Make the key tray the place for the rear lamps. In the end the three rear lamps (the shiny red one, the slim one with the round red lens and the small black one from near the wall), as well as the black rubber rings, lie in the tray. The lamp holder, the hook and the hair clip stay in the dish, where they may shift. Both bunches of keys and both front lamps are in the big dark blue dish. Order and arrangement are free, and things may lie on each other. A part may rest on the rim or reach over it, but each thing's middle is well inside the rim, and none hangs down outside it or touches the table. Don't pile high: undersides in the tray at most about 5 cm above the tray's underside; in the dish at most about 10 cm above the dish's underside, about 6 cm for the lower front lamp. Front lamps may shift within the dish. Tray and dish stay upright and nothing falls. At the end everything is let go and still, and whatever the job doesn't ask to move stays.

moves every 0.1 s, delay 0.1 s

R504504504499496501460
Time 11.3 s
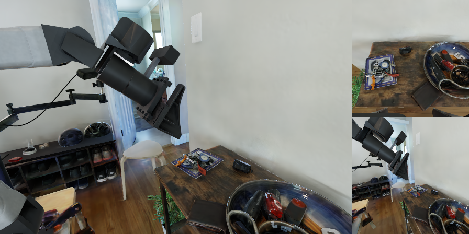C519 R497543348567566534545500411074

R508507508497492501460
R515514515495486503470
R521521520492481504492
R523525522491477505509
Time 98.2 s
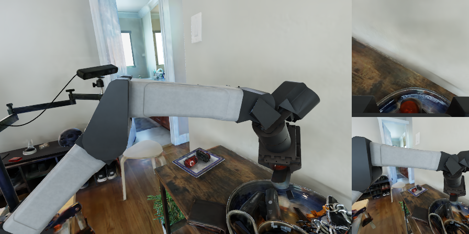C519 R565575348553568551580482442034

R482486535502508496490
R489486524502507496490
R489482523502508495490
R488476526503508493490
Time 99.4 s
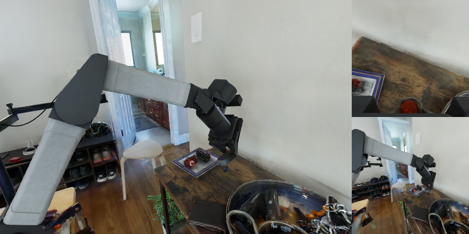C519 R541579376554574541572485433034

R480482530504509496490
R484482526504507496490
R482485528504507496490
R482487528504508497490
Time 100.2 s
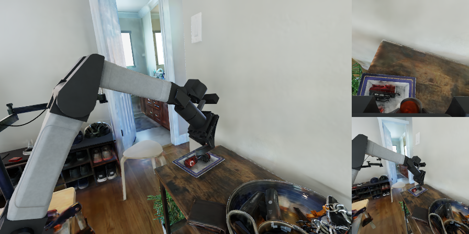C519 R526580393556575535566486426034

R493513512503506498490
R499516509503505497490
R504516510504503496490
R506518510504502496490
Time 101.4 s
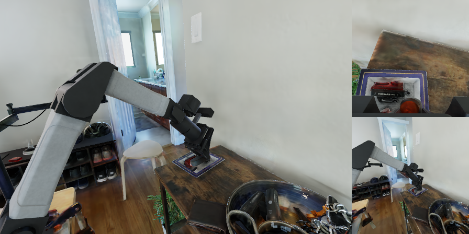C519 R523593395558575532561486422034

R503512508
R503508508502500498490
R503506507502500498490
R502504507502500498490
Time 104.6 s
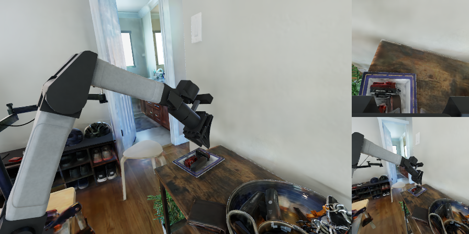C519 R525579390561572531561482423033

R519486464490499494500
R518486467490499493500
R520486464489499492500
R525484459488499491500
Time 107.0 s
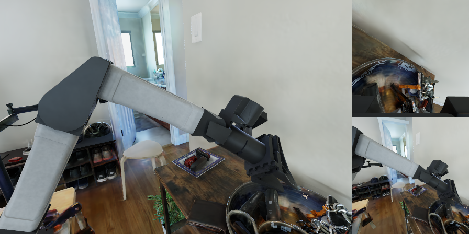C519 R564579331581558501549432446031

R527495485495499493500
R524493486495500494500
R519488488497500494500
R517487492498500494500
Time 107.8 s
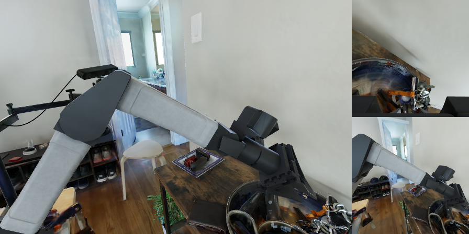C519 R572583327584555499547427450031

R515495496499500496500
R513492495499500496500
R511490495499500496500
R510488495500501496500
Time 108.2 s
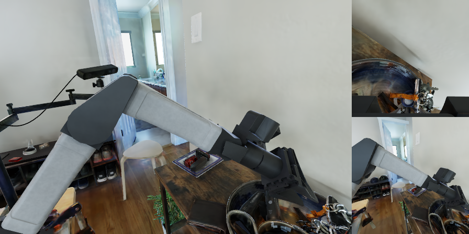C519 R573586328583555499548427450031

R510487496500501496500
R509487496500501496500
R509488496500501497500
R507491496
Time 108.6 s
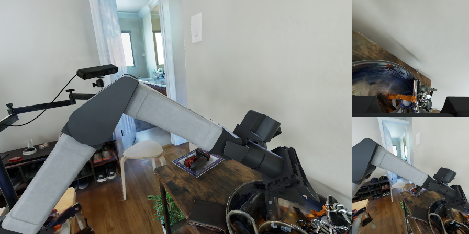C519 R574585328584554499547427450031

R504494496
R500500498
R499503499
R499503500
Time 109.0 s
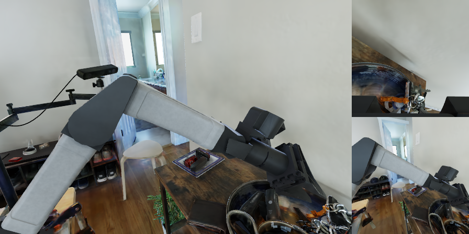C519 R576582326585552499544426450031

R499502500
hold
hold
hold
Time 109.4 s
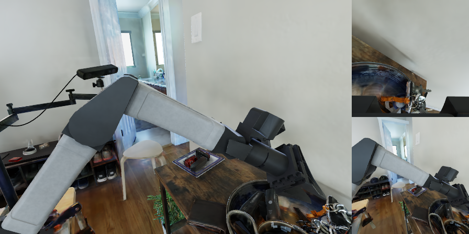C519 R576583326585552499545426450031

R507503503499501499500
R516506506498503498500
R522510506498505497500
R521512504498505498500
R512510504498504500500
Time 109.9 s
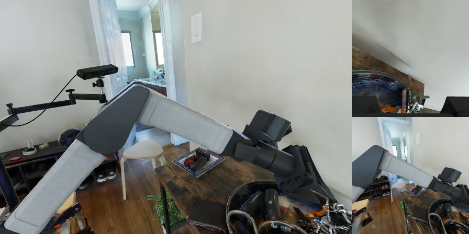C519 R582585326587550496541424450031

R510507504
R509504504
R509504503
R505506503
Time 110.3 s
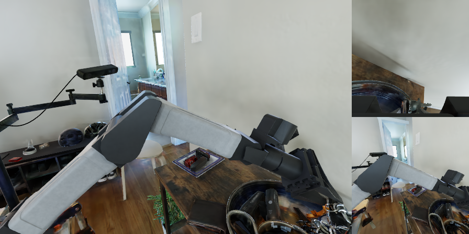C519 R587587327587549494539423450032

R504507502
R504507501
R505507500
R505507499
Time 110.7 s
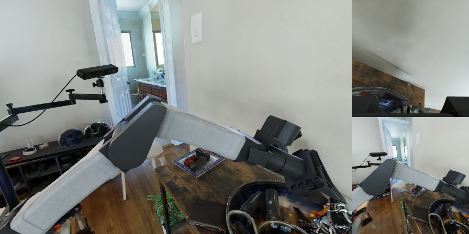C519 R589588327587549494539423450032

R504507499
R501506500
R499504500
R498503500
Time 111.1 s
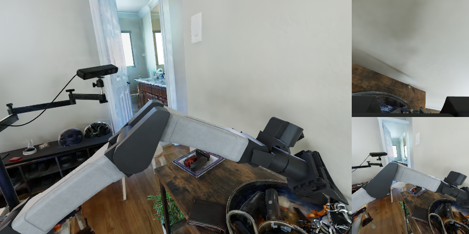C519 R591589328587549493539423450032

R499502500
R499502500
hold
hold
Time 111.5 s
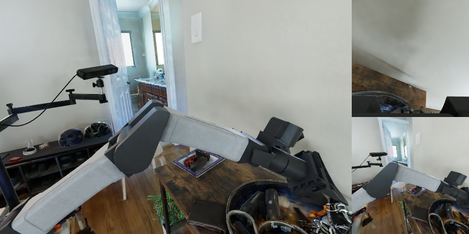C519 R591589328587549493540423450032

hold
hold
hold
R500500500500500499469
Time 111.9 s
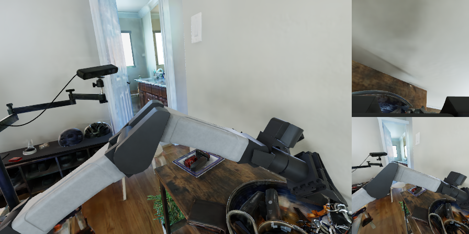C519 R590590328586550493540423450032

R500499500500500499469
R500501501501500500482
R500501500501500500485
R500501500501500500485
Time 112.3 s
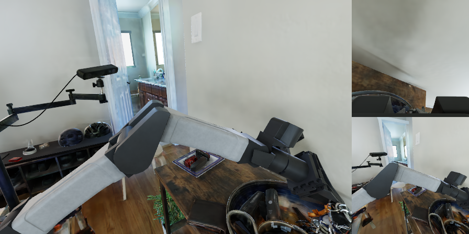C519 R591590327587549493540423450016

R500501501501500500485
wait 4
R500488500
R500475501
R500457501
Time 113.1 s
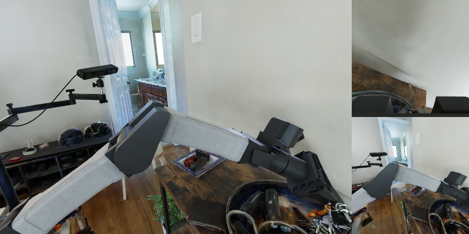C519 R590590328586550493540423450016

R500439501
R497430504498495499490
R492426507496490501490
R484437511493484504490
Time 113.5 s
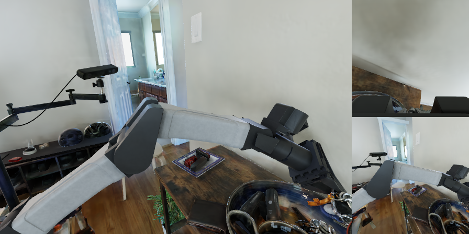C519 R590582328584553493543425449015

R479441513491480506490
R477445516490477505490
R477451518490476505490
R476460519490475506490
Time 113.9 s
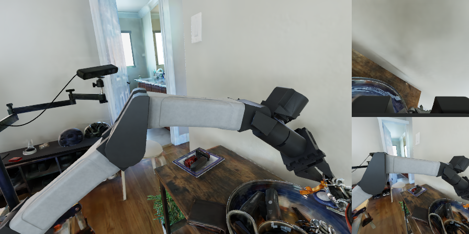C519 R585574331579562503558428461015

R475469521489474507490
R473475522489473508490
R472476523489473508490
R472476523490473508490
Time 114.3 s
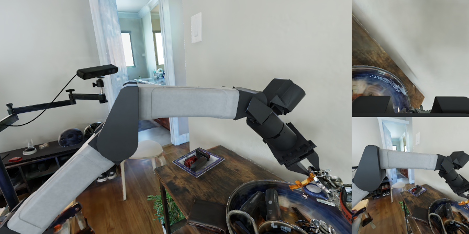C519 R578574335569571514572434480015

R473475522491473507490
R477474521492475505490
R481476519493477503490
R486488517494481502490
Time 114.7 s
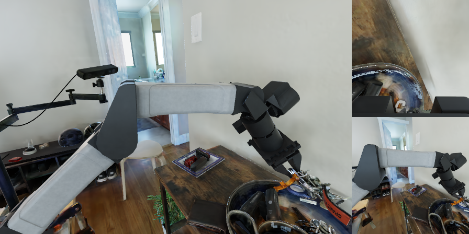C519 R570577339553582522584445501015

R489500514495484503490
R494498511496488501490
R497505508497491500490
R500511506498493500490
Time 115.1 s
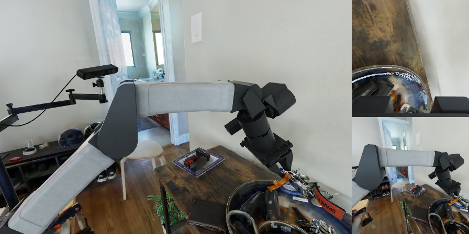C519 R566579341546585524586450513015

R501516506498494500490
R503515506498495499490
R505507506499496498490
R506503506499496497490
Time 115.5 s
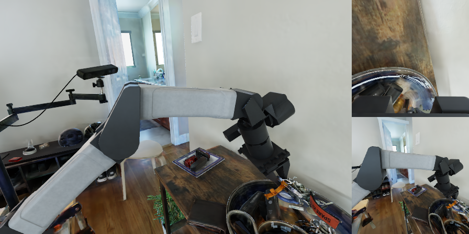C519 R564585341541588524588455515015

R507500506499496496490
R508499506499496495490
R507501506499496496490
R506504506499496497490
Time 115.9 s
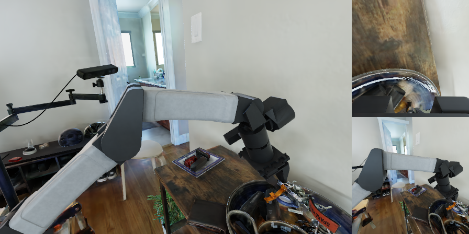C519 R564587341541588524588455515015

R505505506499496497490
R505504506499496497490
R504503506499496497490
R504501505499496498490
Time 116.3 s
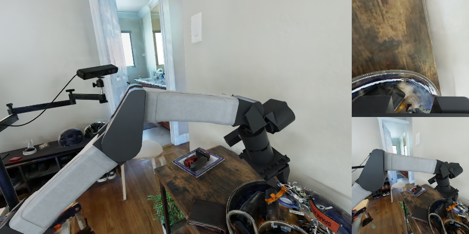C519 R565589341541588524588455516014

R503501505499497498490
R503500505499497498490
R503499505499497498490
R503500505499497498490
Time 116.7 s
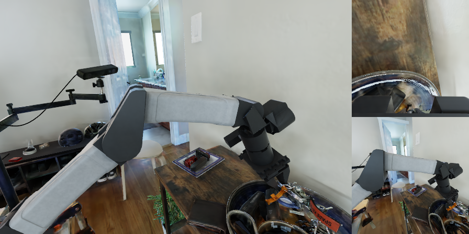C519 R565589341541588524588454516014

R503499504500497498490
R502498503
R501497501
R501497500
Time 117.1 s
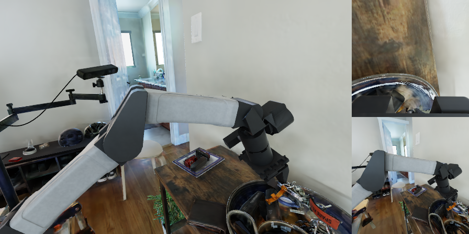C519 R565590343541588524587454519014

R500497500
R500496500
R500496499
R500496499
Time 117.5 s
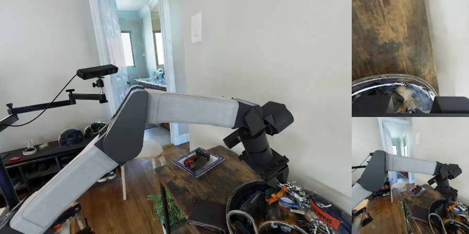C519 R566590343542587525586453519014

R500497499
R500497499
R500497499
R500497499
R500497500
R500497500
R500497499
R500497499
R500497499
R500497500
R500497500
R500497500500501500520
R500497500500501500520
R500497500500500500519
R500497500
hold
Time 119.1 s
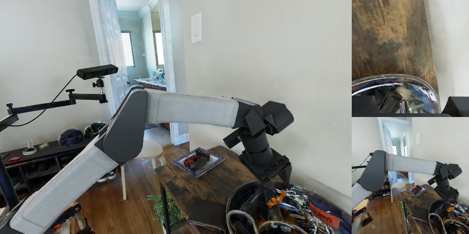C519 R566590343542587525586453519033

hold
hold
hold
R500488499500501499500
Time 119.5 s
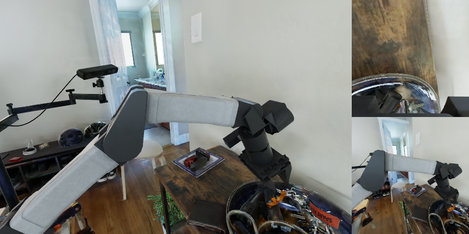C519 R566589343542587525586453519033

R500476499500500498500
R500459498501501496500
R499446497501501495500
R491453484500503498492
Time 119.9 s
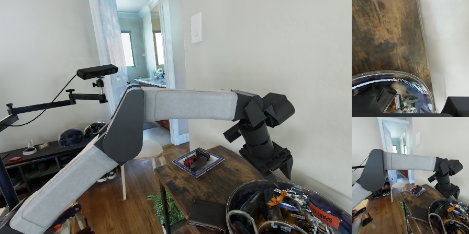C519 R566585343543587525586452519033

R484464472499506501492
R480482468499507505500
R479502458498509509500
R477518455497509512500
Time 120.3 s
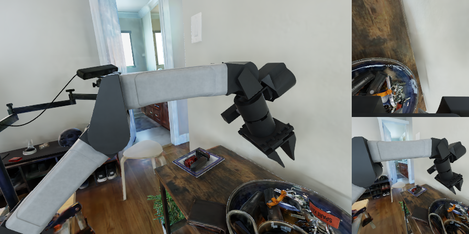C519 R564566338549583525583446515025

R474526454497510514500
R473524455497510514500
R475517456497510512500
R476512457498509510500
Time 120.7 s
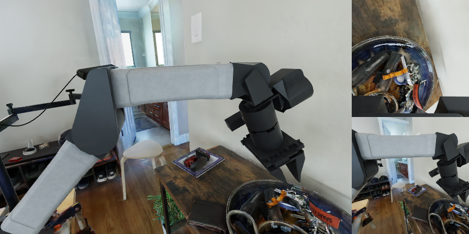C519 R558571324542589520590456507024

R482509470498506507500
R486517476498505506500
R490524482498504506500
R492529484498504506500
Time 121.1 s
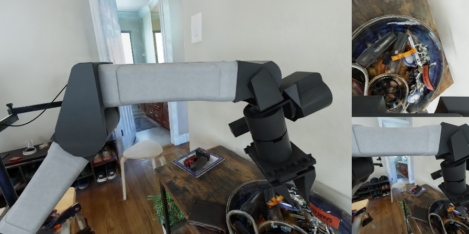C519 R554572314537591516593462500024

R496527485498504504500
R499524486498503503500
R501523488498503502500
R502521491498502501500
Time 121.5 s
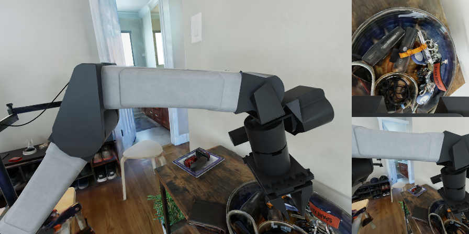C519 R552577311534593515594466499024

R503524495
R502524496
R503523496
R503525497
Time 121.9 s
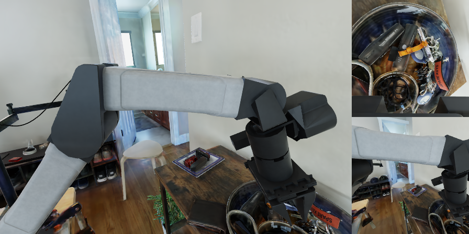C519 R552579311535593515594465498024

R501524497498501502500
R500523496498501503500
R500521496498501503500
R500520496498501503500
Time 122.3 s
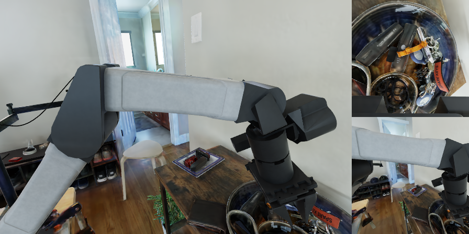C519 R553580311535592515593465498024

R500520496498501503500
R500520496498501503500
R499520497498501503500
R498519498499501503500
R497514498499501503500
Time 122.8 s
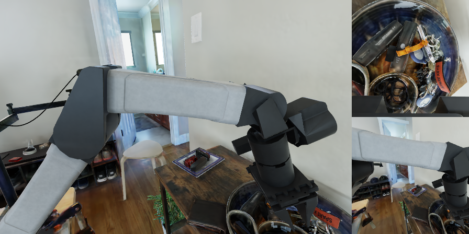C519 R554582310536592514593464498024

R499505499
R501498500
R501495501
R501495501
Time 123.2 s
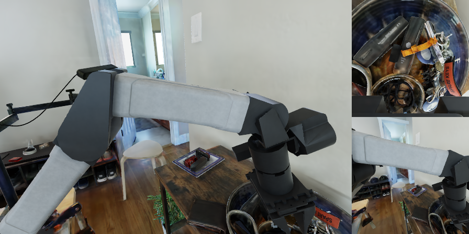C519 R552586309532594513595468498024

R501496501
R501496500
R501496500
R501496500
R501496501
R501496501
R501496500
R501496500
R501496500
R501496501
R500497500
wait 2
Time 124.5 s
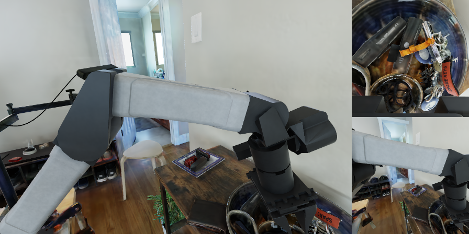C519 R553585310533593513594467498024

hold
R501506502
R503513503
R503513503
R504518502
R503522502
R503525502
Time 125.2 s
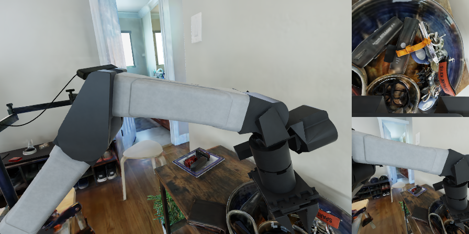C519 R554585310535593513593465497024

R501527502500500503500
R500530502500500504500
R500530503500500504500
R500531503500500504500
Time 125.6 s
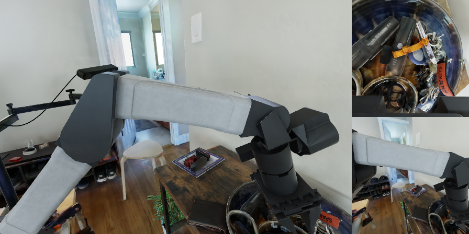C519 R556586310537592513593464497024

R500530503500500504500
R499527503500500504500
R498524503500500504500
R497521503500500503500
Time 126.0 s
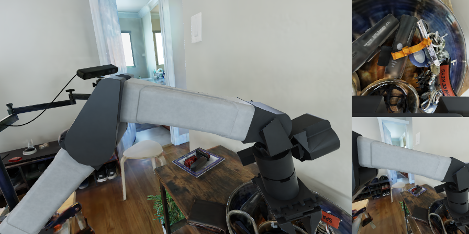C519 R557589310536592513593464497024

R497520503500500503500
R497520503500500503500
R496519503500499504500
R496518503500499504500
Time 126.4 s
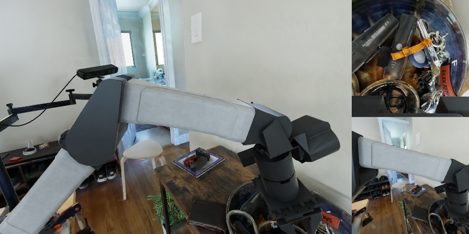C519 R557590310536592513593464496024

R497515503500499503500
R498508502
hold
R502497500
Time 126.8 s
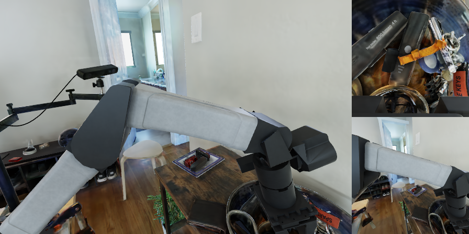C519 R555595310533594513595468497024

R502497500
R501497500
R501497500
R500497500
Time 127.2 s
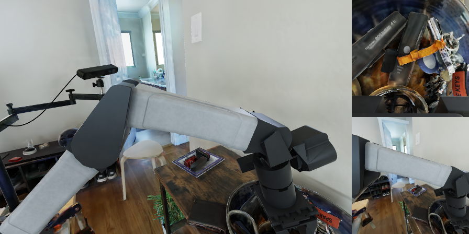C519 R556595310533594513594467497024

R500497500
R500498500
R500498500
R500498499
R500498499
R500498500
R500498499
R500498500
R500498500
R500498500
R500498500500500500477
R500498500500500500477
R499499500500501501489
R495500500
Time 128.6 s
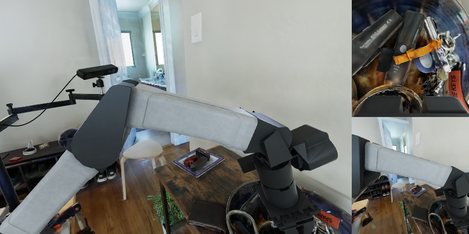C519 R557595310535593512594465498003

R496500501
R496500501
R496500501
R498500501
